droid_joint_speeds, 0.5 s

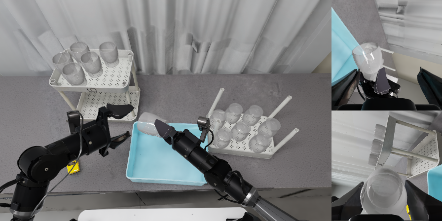R joints 48 68 -55 14 -6 61, 290 2 278, 71 70 -10, 13 -26 -96, 61. L joints -18 66 -91 -28 59 -72, 267 95 355, 64 -66 -41, 38 -19 90, 92. Camera 1 -8 852, 52 -1 -85, -2 -100 0

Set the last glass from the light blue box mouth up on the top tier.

[0.02, 0.02, 0.00, 0.06, -0.01, -0.06, 0.50, 0.00, 0.00, 0.00, -0.01, 0.00, 0.00, 0.06]
